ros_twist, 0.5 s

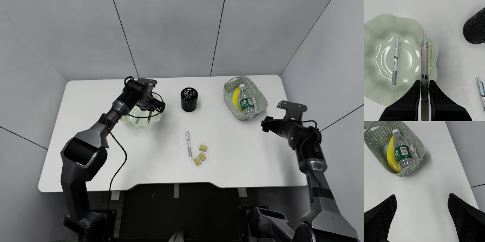R 319 -382 221, 55 -13 -82, -24 -97 -1, 73. L 448 106 138, 23 -6 -97, -18 -98 1, 10. Camera 17 -36 899, 43 1 -90, -2 -100 -2

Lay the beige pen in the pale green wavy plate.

right_twist: {linear: {x: 0.000, y: 0.000, z: 0.000}, angular: {x: 0.00, y: 0.00, z: 0.00}}
right_gripper: {position: 0.073}
left_twist: {linear: {x: 0.072, y: 0.067, z: -0.100}, angular: {x: 0.02, y: -0.07, z: -0.12}}
left_gripper: {position: 0.005}
